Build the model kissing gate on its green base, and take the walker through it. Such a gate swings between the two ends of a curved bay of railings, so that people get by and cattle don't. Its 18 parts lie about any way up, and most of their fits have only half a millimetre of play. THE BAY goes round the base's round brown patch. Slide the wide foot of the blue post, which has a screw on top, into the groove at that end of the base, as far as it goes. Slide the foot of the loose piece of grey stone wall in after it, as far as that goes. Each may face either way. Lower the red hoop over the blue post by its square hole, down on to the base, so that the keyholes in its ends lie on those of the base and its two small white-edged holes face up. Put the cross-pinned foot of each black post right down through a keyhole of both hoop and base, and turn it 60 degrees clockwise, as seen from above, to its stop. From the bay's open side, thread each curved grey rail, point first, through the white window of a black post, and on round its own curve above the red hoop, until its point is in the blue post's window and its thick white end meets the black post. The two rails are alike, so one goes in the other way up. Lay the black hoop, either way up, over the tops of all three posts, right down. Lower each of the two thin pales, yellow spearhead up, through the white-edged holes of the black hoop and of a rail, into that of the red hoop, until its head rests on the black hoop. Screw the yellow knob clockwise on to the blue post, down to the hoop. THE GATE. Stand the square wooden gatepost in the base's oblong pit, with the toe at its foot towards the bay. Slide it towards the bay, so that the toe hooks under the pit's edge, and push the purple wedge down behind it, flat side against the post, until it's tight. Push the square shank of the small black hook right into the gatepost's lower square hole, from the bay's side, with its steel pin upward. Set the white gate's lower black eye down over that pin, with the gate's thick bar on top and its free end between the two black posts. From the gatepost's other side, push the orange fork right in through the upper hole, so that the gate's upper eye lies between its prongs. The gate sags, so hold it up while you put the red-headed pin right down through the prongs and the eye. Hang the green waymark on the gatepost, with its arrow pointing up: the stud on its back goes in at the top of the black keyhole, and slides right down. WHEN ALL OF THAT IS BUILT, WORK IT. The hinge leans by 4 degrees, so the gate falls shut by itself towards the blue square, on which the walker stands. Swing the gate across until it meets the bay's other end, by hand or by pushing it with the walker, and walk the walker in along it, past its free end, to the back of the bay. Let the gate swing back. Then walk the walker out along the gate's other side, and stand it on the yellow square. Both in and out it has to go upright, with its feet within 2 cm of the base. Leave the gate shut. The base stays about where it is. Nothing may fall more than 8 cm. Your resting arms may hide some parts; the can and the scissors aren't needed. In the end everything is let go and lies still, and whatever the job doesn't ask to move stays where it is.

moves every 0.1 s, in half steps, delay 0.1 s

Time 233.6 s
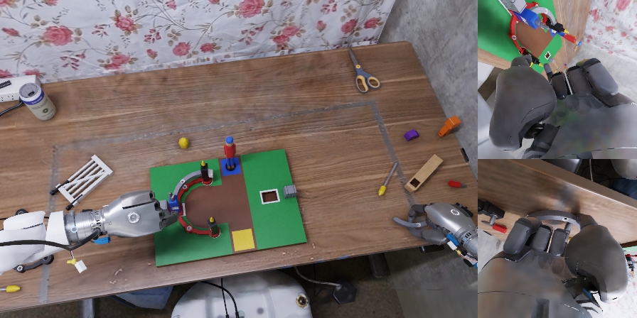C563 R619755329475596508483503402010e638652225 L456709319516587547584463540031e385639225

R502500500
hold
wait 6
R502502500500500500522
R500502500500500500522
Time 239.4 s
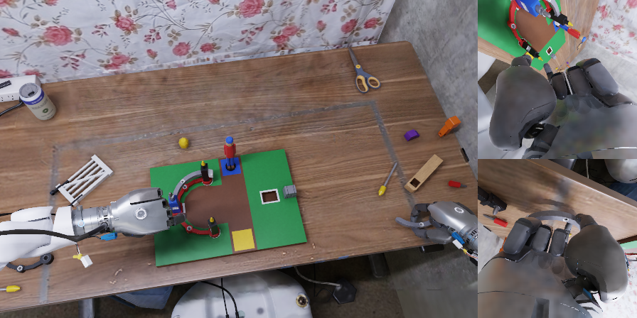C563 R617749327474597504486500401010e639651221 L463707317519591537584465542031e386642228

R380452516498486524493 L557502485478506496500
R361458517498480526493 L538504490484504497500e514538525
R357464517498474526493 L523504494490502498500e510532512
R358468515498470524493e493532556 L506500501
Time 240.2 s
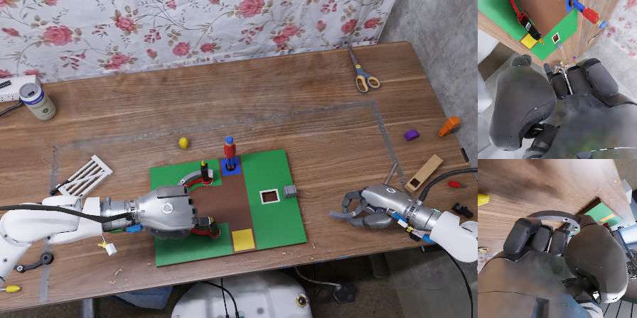C563 R568738330451586485521495402010e636659237 L474707314523595523584469544031e389650235

R377476518506460511493e454580567
R364468526510456512493 Le505514497
R357466529515452509493 Le505516495
R351470528518448503493
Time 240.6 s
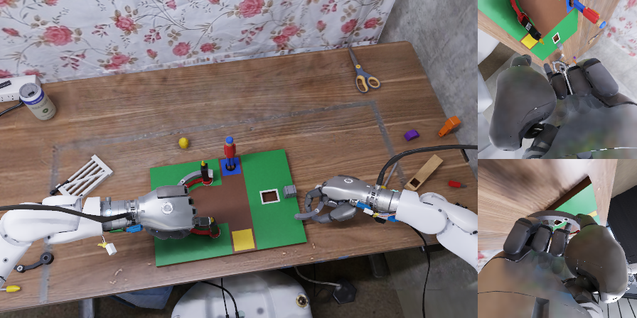C563 R544736331453584472549499413010e626672253 L474707313523595522584469544031e389651235

R352470526518446499493
R358472527521446493493
R362478525524448490493
R379484522522454488493
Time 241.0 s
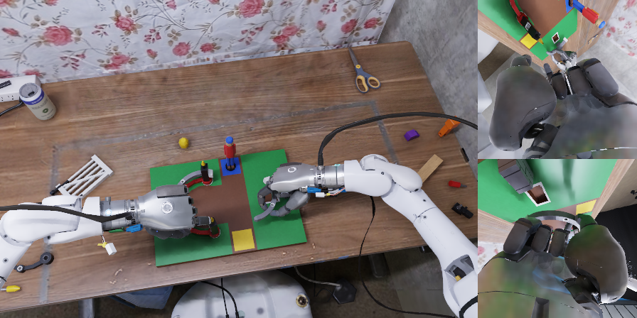C563 R516735333470589467579504438010e607680275 L474707314523595523584469544031e389652235

R394488517523460486493
R422500515518470487493 Le505516497
R439506510513476492493 Le505518495
R466512508509486495493
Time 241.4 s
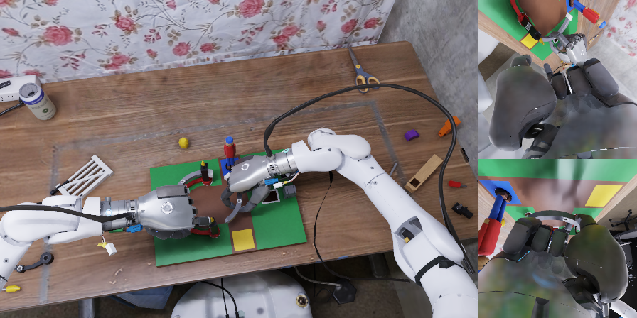C563 R498737335488596474592501461010e588677292 L474707314523595523584469544031e389653235

R479508505504494501493
R491500505e498486512
R493492503e505488509
R497490504
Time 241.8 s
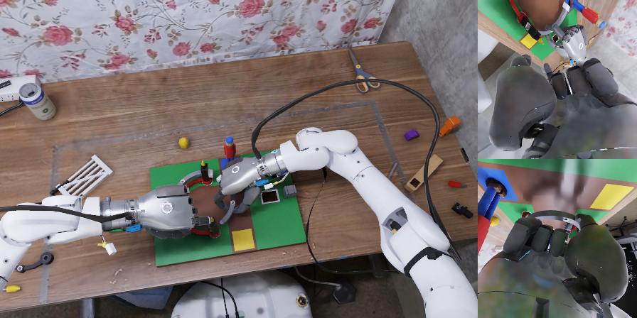C563 R495740335491597476594500465010e582675296 L474707314523595523584469544031e390654235

R495490503
R495488503
R493488503
R496492501
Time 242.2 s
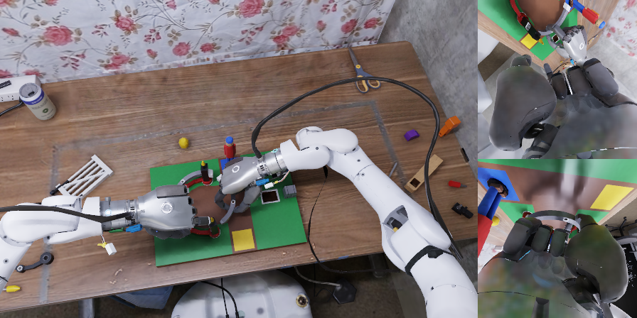C563 R495740336491597476594500466010e582674296 L474707314523595523584469544031e390654235

R498494502
R498496502
hold
hold
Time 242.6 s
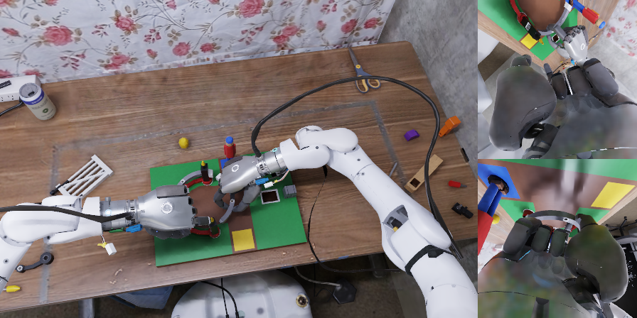C563 R494739336490597476594501466010e582674296 L474707314523595523584469544031e390654235

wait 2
R498500498500498500493
R497498495500494502493
R493498493500498502493
R493500493500504500493
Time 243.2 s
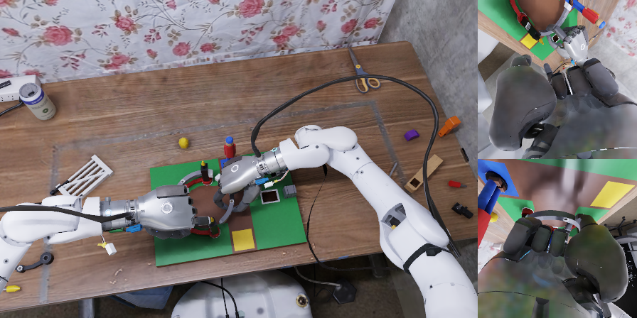C563 R494739336490597476594502467010e582674297 L474707314523595523584469544031e390654235

R495502491500506500493
R499502492500506500493e530502489
R501500496e523496496
R503504494
